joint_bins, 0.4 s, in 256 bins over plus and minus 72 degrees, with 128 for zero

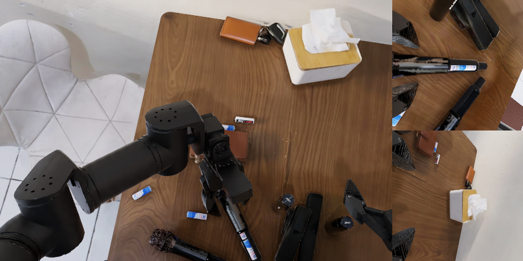R joints 18 -8 -29 -152 18 71 60, 375 -355 242, 78 18 -60, 23 -97 1, 92. L joints -52 3 -77 -50 -12 -17 -79, 318 -104 23, -47 -26 -85, -49 87 1, 59. Camera 177 -31 1041, 31 3 -95, 8 -100 0

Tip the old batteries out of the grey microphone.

128 128 128 128 128 128 128 255 128 128 128 128 128 128 128 49
